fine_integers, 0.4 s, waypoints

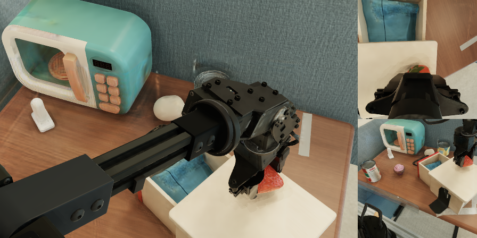R 319 -135 132, 17 -7 -98, 90 -40 18, 37. Camera 10 -153 596, 59 24 -77, 38 -93 0
31879,-13468,13209,25024,16284,1538,3724

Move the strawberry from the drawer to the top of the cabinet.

31879,-13471,13170,25056,16312,1435,4820
